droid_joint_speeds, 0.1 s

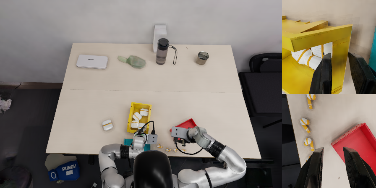R joints -58 -95 53 -32 47 42 47, 208 -171 81, 6 36 -93, 97 -23 -3, 27. L joints -61 27 -77 -23 71 83 -92, 262 26 33, 46 -9 -88, -86 19 -47, 23. Camera 49 33 998, 43 -2 -90, -6 -100 -1

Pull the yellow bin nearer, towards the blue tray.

[0.00, 0.00, 0.00, 0.00, 0.00, 0.00, 0.00, 0.67, 0.04, 0.02, 0.06, -0.03, -0.05, -0.05, 0.07, 0.55]
